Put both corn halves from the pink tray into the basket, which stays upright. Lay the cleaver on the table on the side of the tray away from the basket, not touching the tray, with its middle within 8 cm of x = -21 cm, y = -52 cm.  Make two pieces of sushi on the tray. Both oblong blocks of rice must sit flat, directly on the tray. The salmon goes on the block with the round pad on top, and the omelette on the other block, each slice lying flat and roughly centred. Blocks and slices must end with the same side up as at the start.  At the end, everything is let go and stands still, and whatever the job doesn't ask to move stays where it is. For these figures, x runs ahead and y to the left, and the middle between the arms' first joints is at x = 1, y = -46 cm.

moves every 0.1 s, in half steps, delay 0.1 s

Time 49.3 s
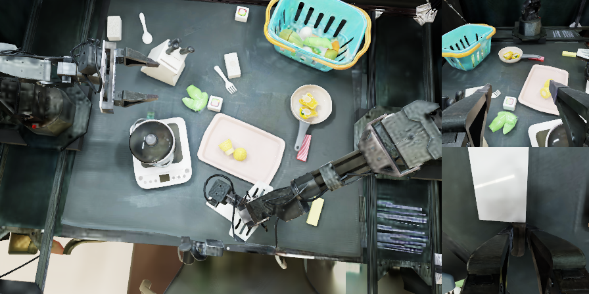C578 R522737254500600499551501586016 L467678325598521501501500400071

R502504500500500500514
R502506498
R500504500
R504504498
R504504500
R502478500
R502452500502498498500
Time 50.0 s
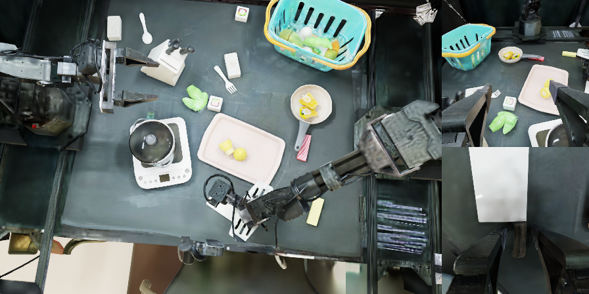C578 R522737254500600499551500586029 L467678325598521501501500400071

R499410512500494500531
R489372519498488504531
R481374549496486506519
R476394582496488506500
R473430598496492506500
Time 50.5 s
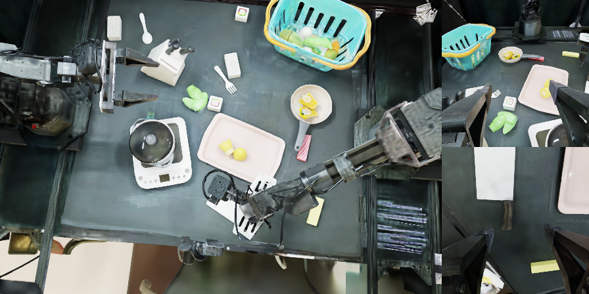C578 R523719261503600500543498590060 L467678325598521501501500400071

R473452594496494506500
R481470570498496504500
R487482567498494504500
R489488573498492502500
R489490567498494502500
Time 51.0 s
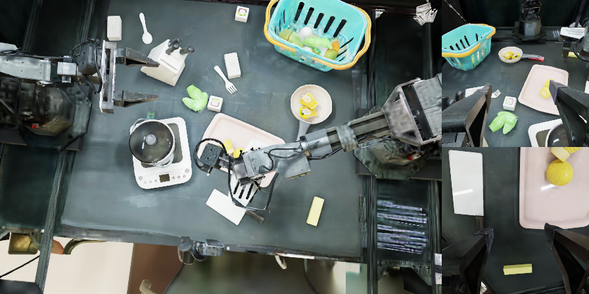C578 R519715277502600499538500593060 L467678325598521501501500400071

R487496569498496504500
R488500563498496504500
R492500551498496504500
R491504543
R494508534500496502500
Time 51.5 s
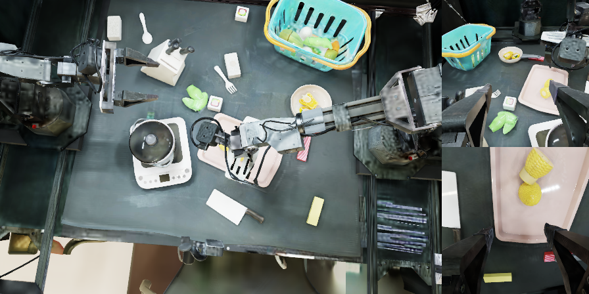C578 R517716289501600499536501593060 L467678325598521501501500400071

R494512529
R497510520
R499516516
R499516512
R499518512
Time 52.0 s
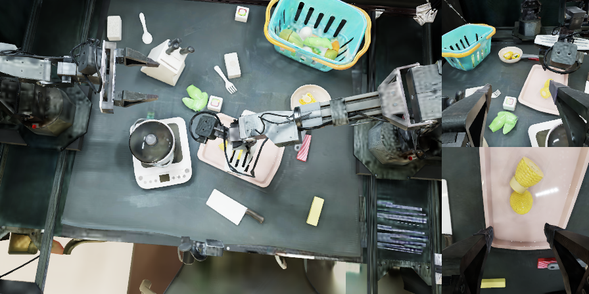C578 R517719292500600499534501594060 L467678325598521501501500400071

R499516512
R499514510
R501516508
R500512506
R502508506
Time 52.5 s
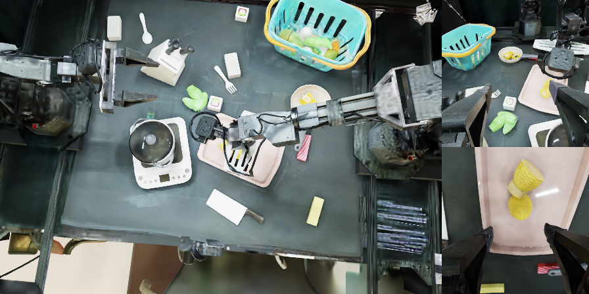C578 R517722293500600499534501594060 L467678325598521501501500400071

R500504506
R501502508
R500502506
R498500506
R498500506
R498500506
R498500506
R500502506
R501500508
hold
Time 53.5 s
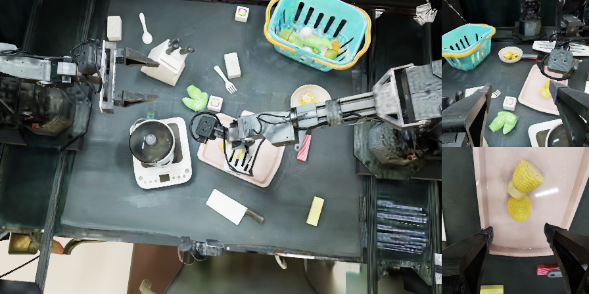C578 R517723294501600499534501594060 L467678325598521501501500400071

hold
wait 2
R498520502
R498538502500500502500
R500552502
R500554502
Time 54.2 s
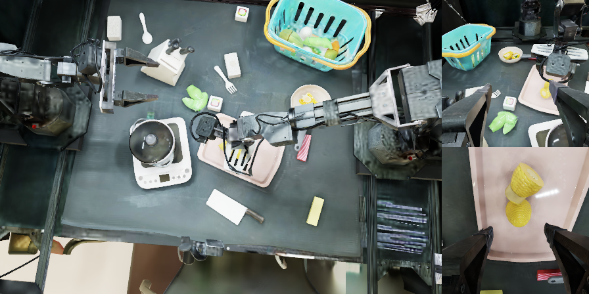C578 R516728294500600499534501594060 L467678325598521501501500400071

R502546502
R502538500
R502528500
R504522500
R504514500500500500460
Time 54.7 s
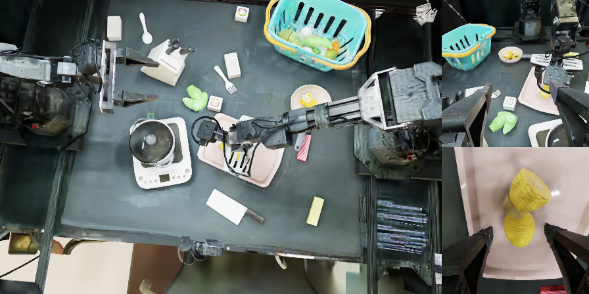C578 R516735294500600499534501594060 L467678325598521501501500400071

R504508500500500498460
R502504500500500498460
R502502500500500498466
R502502500500500500466
R500502500500500500467
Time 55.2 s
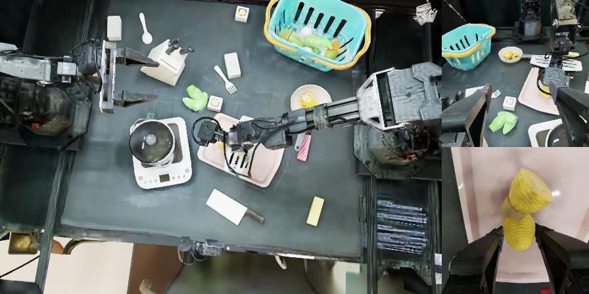C578 R517736294499600499534501594035 L467678325598521501501500400071

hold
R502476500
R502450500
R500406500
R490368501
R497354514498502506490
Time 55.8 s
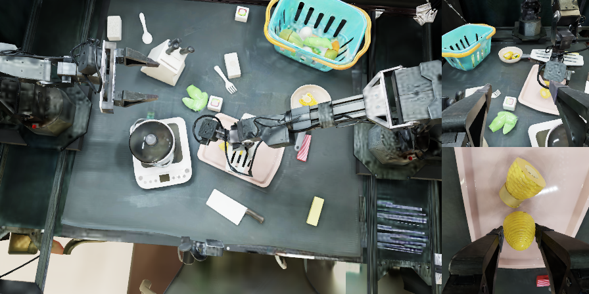C578 R518728294503600499534500594034 L467678325598521501501500400071

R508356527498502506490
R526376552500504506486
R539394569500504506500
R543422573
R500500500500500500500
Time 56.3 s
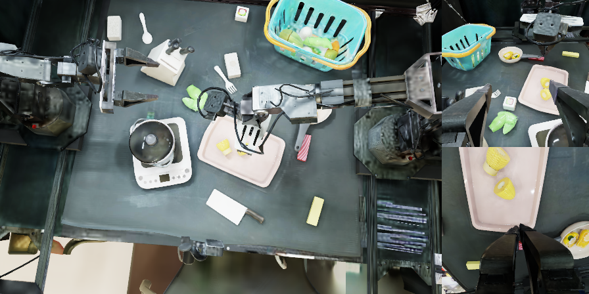C578 R523703304501600499535501594000 L467678325598521501501500400071

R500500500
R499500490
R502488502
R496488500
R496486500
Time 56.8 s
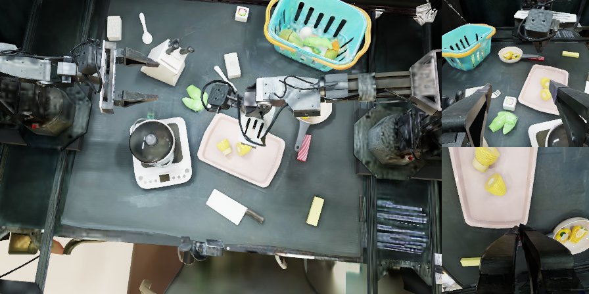C578 R525703306503600499535500594000 L467678325598521501501500400071

R496488500
R494486500
R483488489500496506540
R474492480500492506540
R464500471500476506540
R461514463498462504531
R463526463498454504517
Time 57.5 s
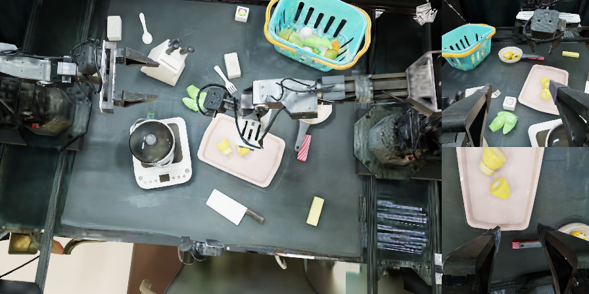C578 R521704303502600499524500597053 L467678325598521501501500400071

R466534466498452504507
R472542474500454504500
R476544476500456504500
R485530481498470504500
R493530484500474502500
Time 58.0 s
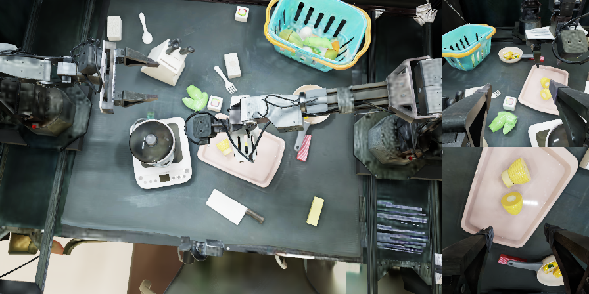C578 R516713299499600499491501600060 L467678325598521501501500400071

R497530488500474500500
R497526488500480500500
R497522490500482500500
R499520488498482500500
R501516488500486500500
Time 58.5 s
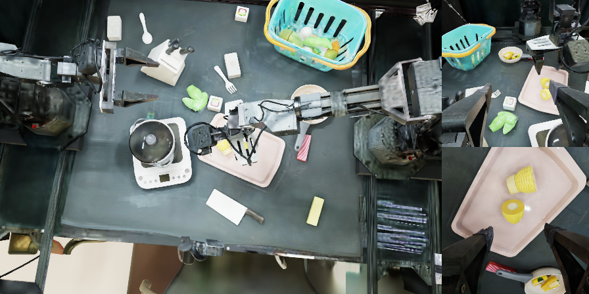C578 R515718299499600499476501597060 L467678325598521501501500400071

R501516490500492500500
R501516488
R501514490498494500500
R501514490
R501516490
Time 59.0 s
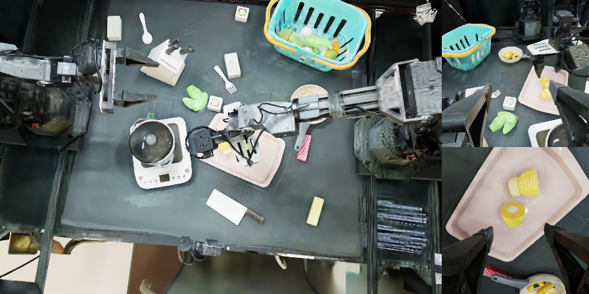C578 R515720299498600499472501596060 L467678325598521501501500400071

R501514490
R501508490
R501504490
R503504490
R503502490
R501502490
R501502490
R501502490
R501502492
R501502492
R501502492
R501502492
R501502492
R502502494
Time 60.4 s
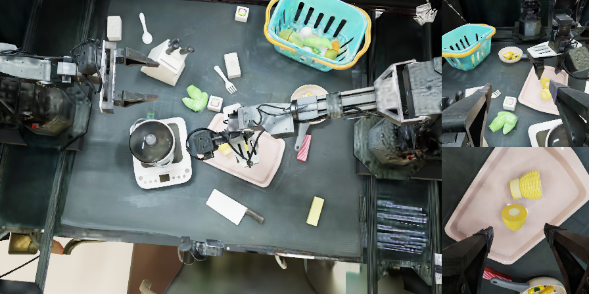C578 R515722298498600498472501596060 L467678325598521501501500400071

R500502496
hold
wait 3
R502516498502502498500
R506536498502504496500
R506548498
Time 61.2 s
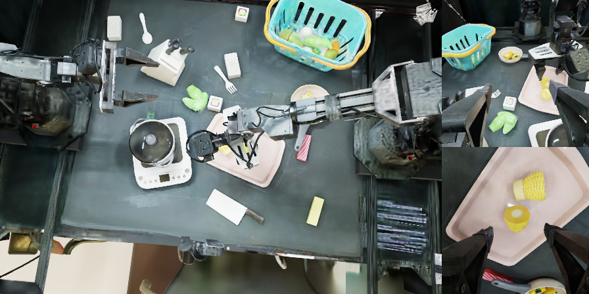C578 R515725297500600498471501596060 L467678325598521501501500400071

R504554502
R500546502
R502538502
R500526502
R500520502
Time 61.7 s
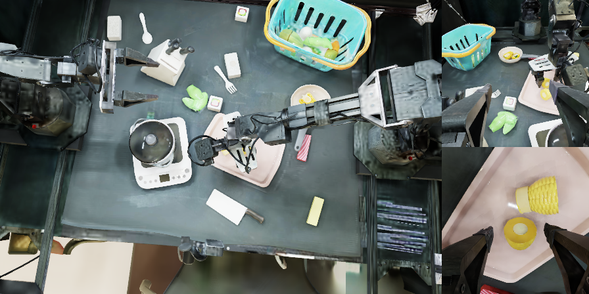C578 R516733297500600499472502596060 L467678325598521501501500400071

R502514502
R506514502502502498500
R504510502502502498460
R504504502500500498460
R500500504500502500460
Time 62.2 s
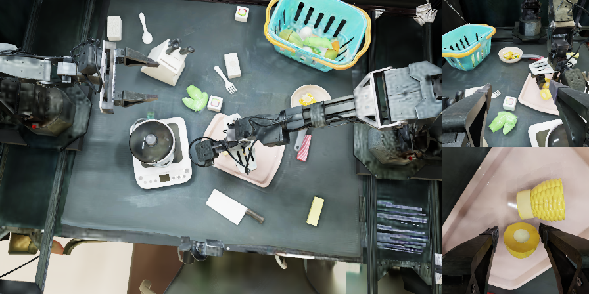C578 R516736297501600499472501596035 L467678325598521501501500400071

R500500500500500500466
R500500500500500500467
R500502502500500500467
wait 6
R506482502500500498490
R511464507502502494490
R508418505
